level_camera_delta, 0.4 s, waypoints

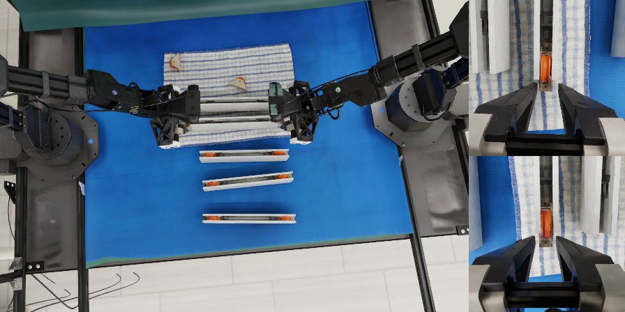R 123 918 295, -40 91 3, -3 -4 100, 21. L -137 917 286, 40 92 2, 3 1 -100, 22. Camera 959, -1 98 21, 100 1 0

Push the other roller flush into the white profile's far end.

R525505503495500505480 L477505501500499495479
